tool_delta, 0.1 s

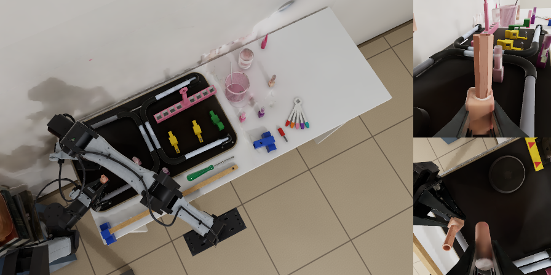R -354 1060 216, -20 98 -6, -6 5 100, 16. L -345 1164 162, 59 19 78, 78 9 -62, 19. Camera 1249, 0 97 26, 100 0 0

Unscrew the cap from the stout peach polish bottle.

R490516514496494525493 L500500500500500500491
